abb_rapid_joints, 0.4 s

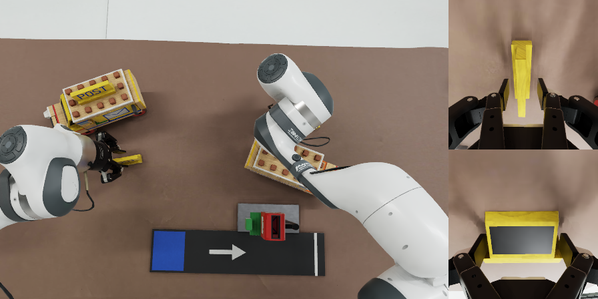R joints 10 51 14 -67 -39 101 -51, 701 -272 15, -3 -49 -87, 100 -6 1, 86. L joints 1 11 -13 -128 -20 142 -94, 550 286 38, 4 -26 -97, 98 18 -1, 40. Camera 450 10 878, 15 -2 -99, 0 -100 2
T_ROB_R: MoveAbsJ [10.1,51.0,14.5,-66.9,-38.8,100.8,-51.1], vmax, fine, tool0;
T_ROB_R: g_MoveTo 85.9;
T_ROB_L: MoveAbsJ [0.8,11.0,-13.2,-127.9,-19.6,142.4,-94.2], vmax, fine, tool0;
T_ROB_L: g_MoveTo 40.4;

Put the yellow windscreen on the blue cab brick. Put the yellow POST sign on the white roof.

T_ROB_R: MoveAbsJ [10.1,51.2,14.6,-66.7,-38.9,100.6,-51.1], vmax, fine, tool0;
T_ROB_R: g_MoveTo 86.3;
T_ROB_L: MoveAbsJ [1.1,10.6,-13.3,-128.3,-19.6,142.1,-94.2], vmax, fine, tool0;
T_ROB_L: g_MoveTo 40.5;
